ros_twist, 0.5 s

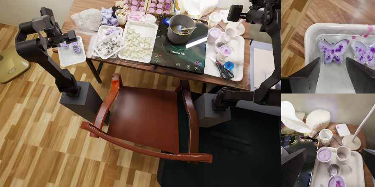R 351 -403 304, 78 -2 -62, 0 -100 2, 86. L 276 516 40, 23 11 -97, 42 -91 -1, 38. Camera -281 15 851, 34 2 -94, 10 -100 2

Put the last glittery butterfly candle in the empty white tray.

right_twist: {linear: {x: 0.000, y: 0.000, z: 0.000}, angular: {x: 0.00, y: 0.00, z: 0.00}}
right_gripper: {position: 0.086}
left_twist: {linear: {x: 0.065, y: -0.119, z: 0.121}, angular: {x: -0.03, y: 0.05, z: 0.09}}
left_gripper: {position: 0.039}
